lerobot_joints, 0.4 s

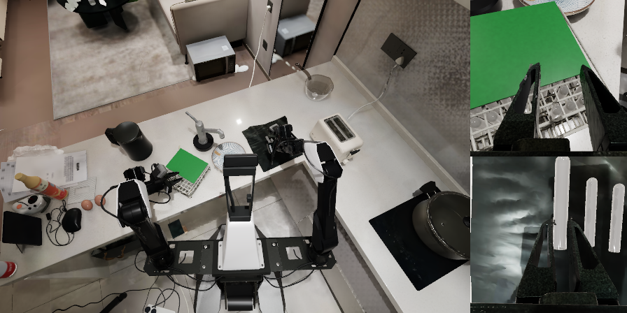R joints 18 108 -76 0 -2 -8, 478 -182 58, 53 23 -81, 39 -92 -1, 10. L joints 24 76 -23 -18 -69 47, 280 267 135, 52 -75 -41, -80 -60 9, 30. Camera -96 26 1042, 46 -1 -89, -2 -100 0
{"right_j1.pos": 18.5, "right_j2.pos": 108.2, "right_j3.pos": -76.1, "right_j4.pos": 0.0, "right_j5.pos": -1.5, "right_j6.pos": -8.5, "right_grip.pos": 10, "left_j1.pos": 23.6, "left_j2.pos": 76.1, "left_j3.pos": -22.6, "left_j4.pos": -18.2, "left_j5.pos": -69.4, "left_j6.pos": 47.4, "left_grip.pos": 30}

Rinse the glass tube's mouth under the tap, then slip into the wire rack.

{"right_j1.pos": 23.3, "right_j2.pos": 105.7, "right_j3.pos": -73.2, "right_j4.pos": -6.1, "right_j5.pos": 6.0, "right_j6.pos": -15.2, "right_grip.pos": 0, "left_j1.pos": 4.5, "left_j2.pos": 76.0, "left_j3.pos": -16.0, "left_j4.pos": -47.8, "left_j5.pos": -49.6, "left_j6.pos": 9.7, "left_grip.pos": 30}
